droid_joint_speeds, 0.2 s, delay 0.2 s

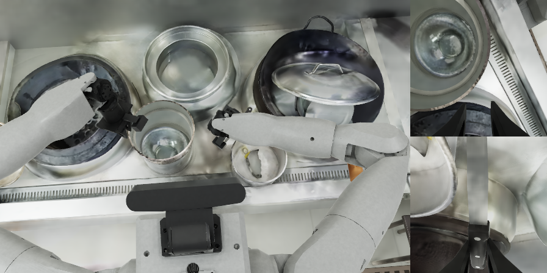R joints -70 -45 98 109 53 -26 89, 546 -177 180, 40 -39 -83, 69 72 0, 17. L joints 80 61 -89 -110 10 20 83, 480 197 300, -20 -18 -96, -87 49 9, 24. Camera 12 -23 1336, 39 -2 -92, -8 -100 -1

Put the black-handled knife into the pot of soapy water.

[0.11, -0.23, 0.22, 0.25, 0.72, 0.13, -0.13, 0.96, 0.00, 0.00, 0.00, 0.00, 0.00, 0.00, 0.00, 0.71]
